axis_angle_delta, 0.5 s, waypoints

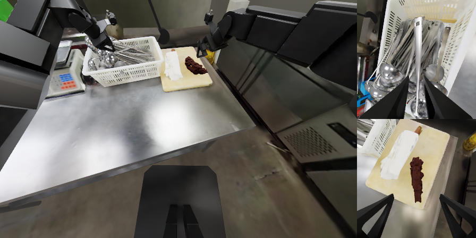R 771 -111 167, 47 31 -83, 58 -82 2, 99. L 770 364 185, 53 -9 -84, -74 -52 -42, 30. Base. Camera 215 24 437, 50 0 -86, 1 -100 1

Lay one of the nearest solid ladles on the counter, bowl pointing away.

right position: -0.4 -0.3 0.7; gripper: 10.0
left position: 0.4 -0.1 -1.0; rotation: 0.11 0.85 -0.51 0.3; gripper: 3.0
base: 0.0 0.0 0.0
